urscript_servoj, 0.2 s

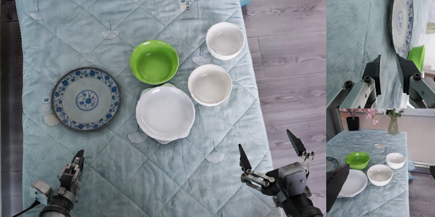R joints -101 75 33 127 12 -9 -5, 423 -197 263, 95 17 -25, 18 -98 2, 100. L joints 77 -67 -17 -91 -107 4 -7, 489 193 41, 84 -28 -46, 44 -14 89, 19. Camera 153 34 1208, 35 -4 -94, -12 -99 0
servoj([-1.7622, 1.3121, 0.5826, 2.2113, 0.2012, -0.1630, -0.0806]) # right
rq_move(0) # right
servoj([1.3412, -1.1693, -0.2921, -1.5807, -1.8623, 0.0616, -0.1179]) # left
rq_move(207) # left

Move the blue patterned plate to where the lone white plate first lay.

servoj([1.2745, -1.2040, -0.3041, -1.5175, -1.8571, 0.0533, -0.1345]) # left
rq_move(206) # left
